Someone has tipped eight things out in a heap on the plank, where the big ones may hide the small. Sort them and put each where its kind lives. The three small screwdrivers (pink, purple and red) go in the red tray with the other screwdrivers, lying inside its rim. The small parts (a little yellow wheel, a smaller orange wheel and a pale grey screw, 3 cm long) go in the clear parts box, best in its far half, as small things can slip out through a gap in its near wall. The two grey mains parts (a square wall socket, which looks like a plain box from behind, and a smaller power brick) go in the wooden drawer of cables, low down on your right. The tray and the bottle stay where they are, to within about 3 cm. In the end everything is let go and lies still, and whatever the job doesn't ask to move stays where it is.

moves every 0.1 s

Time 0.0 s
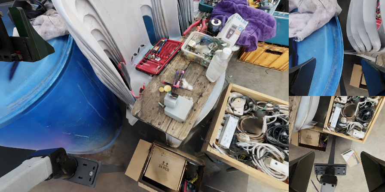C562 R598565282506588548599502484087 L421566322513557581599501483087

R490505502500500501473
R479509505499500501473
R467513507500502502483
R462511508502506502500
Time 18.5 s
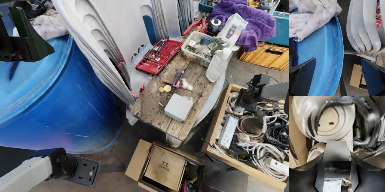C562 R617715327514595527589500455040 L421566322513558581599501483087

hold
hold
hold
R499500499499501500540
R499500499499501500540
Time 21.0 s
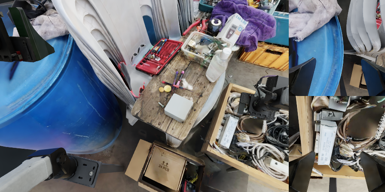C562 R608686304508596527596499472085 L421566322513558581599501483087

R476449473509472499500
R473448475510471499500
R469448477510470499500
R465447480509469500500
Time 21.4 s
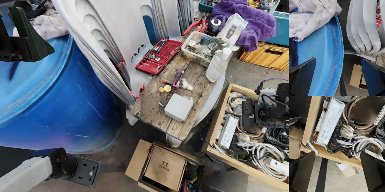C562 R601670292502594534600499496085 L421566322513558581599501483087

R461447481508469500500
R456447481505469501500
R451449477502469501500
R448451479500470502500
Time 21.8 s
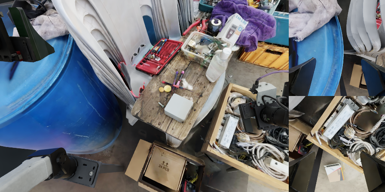C562 R589651289494590543597495523085 L421566322513558581599501483087

R446453479498471502500
R444456482496473502500
R443456487496475502500
R442455496497477502500
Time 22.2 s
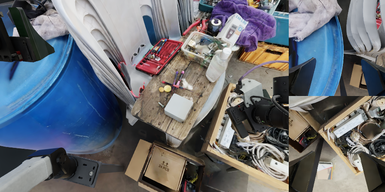C562 R572637286483590541587494549085 L421566322513558581599501483087

R441455501498479502500
R446464502498483502500
R453472502498488501500
R459479503498491501500
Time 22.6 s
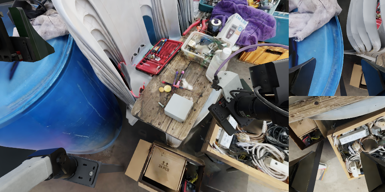C562 R555625288473589538575494566085 L421566322513558581599501483087

R472486503498495500500
R472492507498495500500
R469495510498493499500
R460494514498490499500
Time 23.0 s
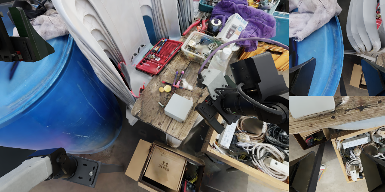C562 R544623290470589535569495572085 L421566322513558581599501483087

R469494512499493500500
R470496513499494500500
R468499513499493499500
R464499516499492499500
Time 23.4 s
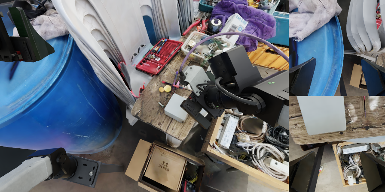C562 R534622293467589531562496578085 L421566322513558581599501483087

R465500514500492499500
R473500513500495500500
R477500511500496499500
R480500511500497500500
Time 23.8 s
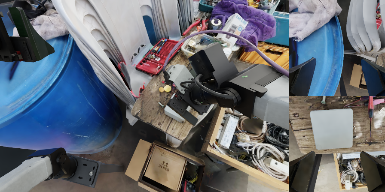C562 R525622296465589529556495582085 L421566322513558581599501483087

R485500509
R488501508499498499500
R488502508
R486503507
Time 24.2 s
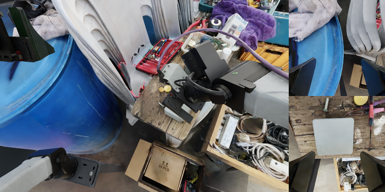C562 R522623298464589528555496584085 L421566322513558581599501483087

R487504505499498499500
R488503506
R488502508500498499500
R491502507
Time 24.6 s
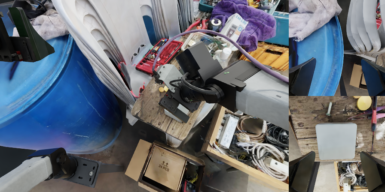C562 R520624298464589527553496585085 L421566322513558581599501483087

R493501506
R495501505
R496501505
R496501505
R496501505
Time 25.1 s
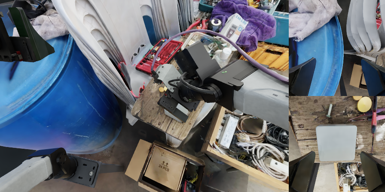C562 R519624299464589527553496585085 L421566322513558581599501483087

R496501504
R498500502
hold
hold
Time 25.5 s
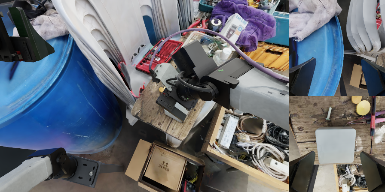C562 R518624299464589527553495585085 L421566322513558581599501483087

hold
hold
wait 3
R500505499499500499500
R500511499498500499500
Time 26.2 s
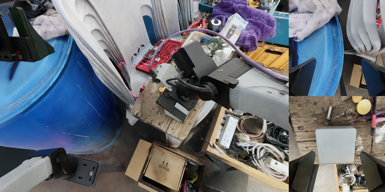C562 R518625299465590526553496585085 L421566322513558581599501483087

R500519499496500497500
R500523499495500497500
R500520500495500497500
R499516501496500498500
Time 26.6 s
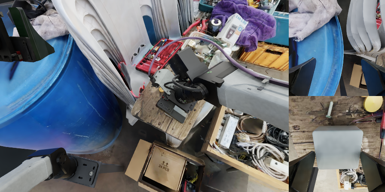C562 R519632299469593521553499585085 L421566322513558581599501483087

R499511502
R499510500498500499500
R500510500498500499500
R500508500
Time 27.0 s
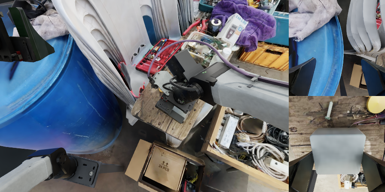C562 R519635299470594518553500585085 L421566322513558581599501483087

R499508501498500499500
R499507501
R499509501498500499500
R500508499
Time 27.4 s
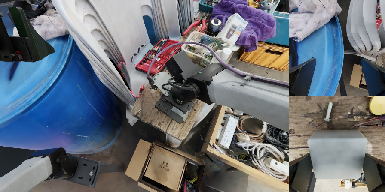C562 R519637299471594517553501585085 L421566322513558581599501483087

R500505500
R500502500
hold
hold
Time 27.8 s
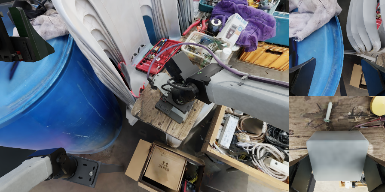C562 R519638299471594516553501585085 L421566322513558581599501483087

R500501500500500500460
R500501500500500500460
R500501499500500501460
R500501499500500501460
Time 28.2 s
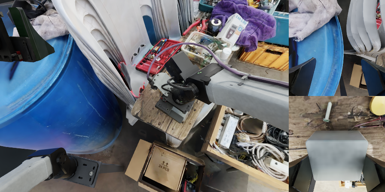C562 R519638299472595516553501585081 L421566322513558581599501483087

R500501499500500501460
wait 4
R502491498502501501490
R504480497504501503490
R516469489504505503490
R527458482504509503490
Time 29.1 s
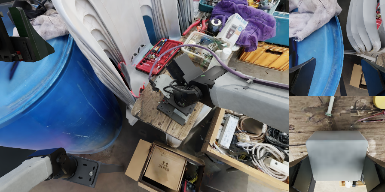C562 R521637296472594517553501585081 L421566322513558581599501483087

R534456481505512503490
R539460482505515503490
R541470480504517502490
R531480483501514501490
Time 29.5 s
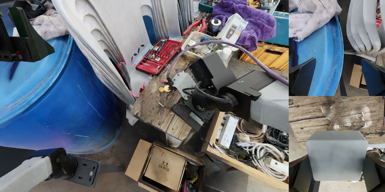C562 R532628289471593523563500578081 L421566322513558581599501483087

R532485483501514500490
R533487484502515501490
R541489481503518501490
R531487488504515501490
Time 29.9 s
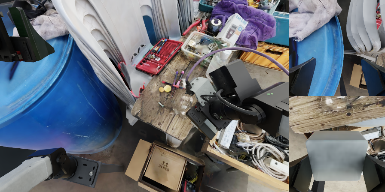C562 R543628283475593526573501569081 L421566322513558581599501483087

R530491490505516501490
R532497490504517501490
R538502487504519501490
R539505492506521501490
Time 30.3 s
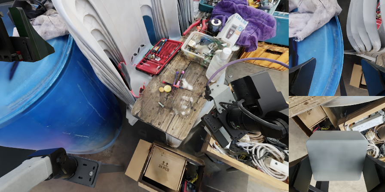C562 R553631276480594527583501556081 L421566322513558581599501483087

R536507497508521502490
R532508501508520502490
R531510504509520502490
R531512506509520501490
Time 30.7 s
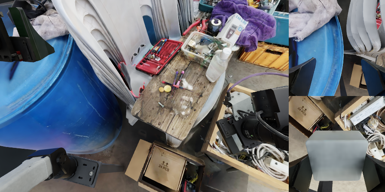C562 R564638271485594531592502539081 L421566322513558581599501483087

R529512508510519501490
R529514510510519500490
R530516513510520500490
R529515515510519500490
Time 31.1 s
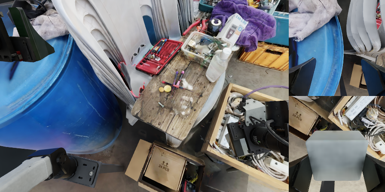C562 R573646268491594534598502521081 L421566322513558581599501483087

R532518517509520499490
R533520518509520499490
R534519520509519499490
R536518524509519498490
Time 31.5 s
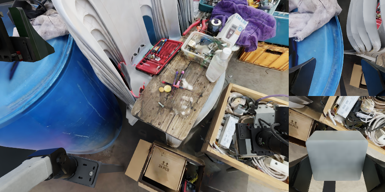C562 R582656267497594535600503501081 L421566322513558581599501483087

R537516529510519498490
R539516531510519498490
R541514535510519497490
R543512541510518496490
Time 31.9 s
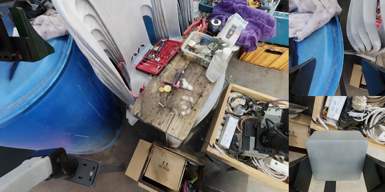C562 R591665269503594534598503483081 L421566322513558581599501483087

R545509548511518496490
R537502544511514495490
R536502542510514496490
R536504541508514496490
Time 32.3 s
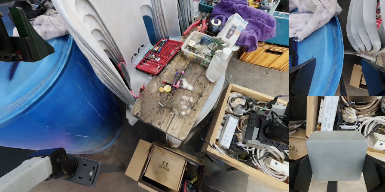C562 R599670278508592537596503471081 L421566322513558581599501483087

R541509542507516497490
R535505536506514497490
R533507534506513497490
R533512533505512497490
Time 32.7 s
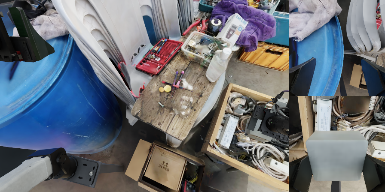C562 R607675286512592537592504460081 L421566322513558581599501483087

R536519535504513497490
R531513529504511497490
R528515527504509497490
R527520526503507497490
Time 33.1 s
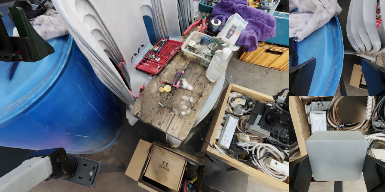C562 R613683293515592536589504454081 L421566322513558581599501483087

R529529528502506498490
R525521522502505498490
R522522519502505498490
R520525518501504498490
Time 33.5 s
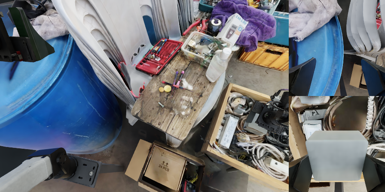C562 R617693297515593534587504452081 L421566322513558581599501483087

R519531519501504498490
R517530515500504498490
R515524511501504498490
R515518511501504498490
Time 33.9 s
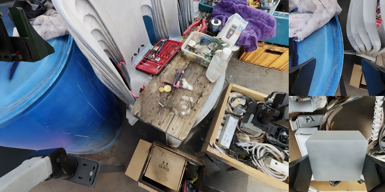C562 R619704298514594531587504451081 L421566322513558581599501483087

R515514511502504498490
R513508511502504498490
R512506509502504498490
R511506509502503498490
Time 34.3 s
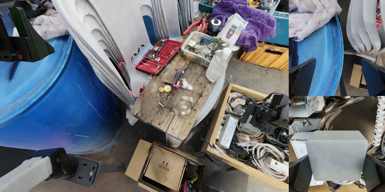C562 R620708299513594531587504451081 L421566322513558581599501483087

R511507508502503498490
R510507508501503498490
R510507508501503498490
R511507508502503498490
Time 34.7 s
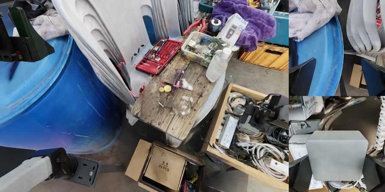C562 R620711300513594530587504451081 L421566322513558581599501483087

R510505507502503498490
R509502506501503498490
R510499507502503498490
R511498509502503497490
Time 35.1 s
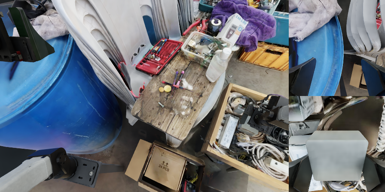C562 R620712299513595530587504450081 L421566322513558581599501483087

R510498508502503497490
R510498507502503498490
R509498506502503498490
R506499503
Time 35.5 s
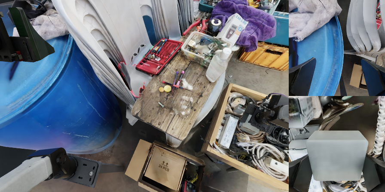C562 R622711301515594531586503449081 L421566322513558581599501483087

R503500501
hold
hold
hold
